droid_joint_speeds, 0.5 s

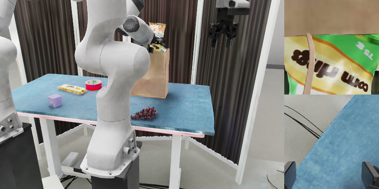R joints -13 -3 -25 -116 -1 113 56, 418 -592 327, 0 1 -100, -65 76 1, 70. L joints -5 31 -51 -107 113 124 19, 574 -257 298, 92 -10 -38, 12 99 2, 80. Camera -652 -537 504, 89 26 -37, 28 -96 0

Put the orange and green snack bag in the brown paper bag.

[0.00, 0.00, 0.00, 0.00, 0.00, 0.00, 0.00, 0.17, -0.02, 0.03, 0.02, 0.00, 0.03, -0.02, -0.03, 0.06]
